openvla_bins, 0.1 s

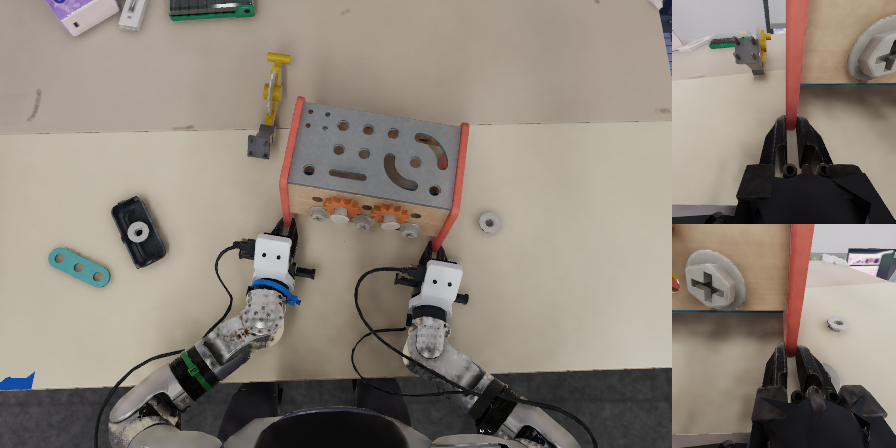R 152 38 845, 16 -82 55, 98 17 -4, 11. L -75 0 851, 15 -82 55, 99 16 -3, 11. Camera 847, 1 -26 -97

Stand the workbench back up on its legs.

128 128 128 128 128 128 0 128 127 126 129 129 127 0
